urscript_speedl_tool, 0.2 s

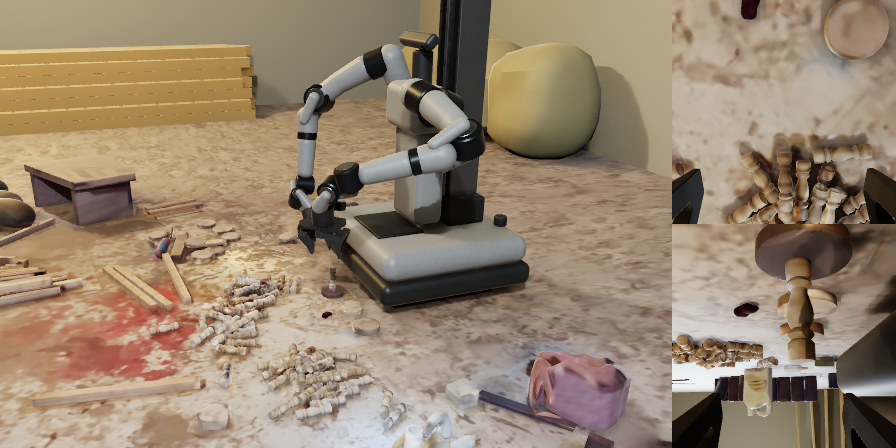R -49 761 1870, 26 65 -72, 95 -2 32, 54. L -26 639 1538, 6 98 19, 92 1 -38, 74. Camera 890, 0 34 94, 100 0 0

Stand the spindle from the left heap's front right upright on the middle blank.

speedl(in_tool([-0.009, -0.107, -0.212, 0.41, 0.90, 0.47]), a=5) # right
rq_move(98) # right
speedl(in_tool([-0.083, 0.062, 0.089, 0.28, 0.31, -1.12]), a=5) # left
rq_move(61) # left
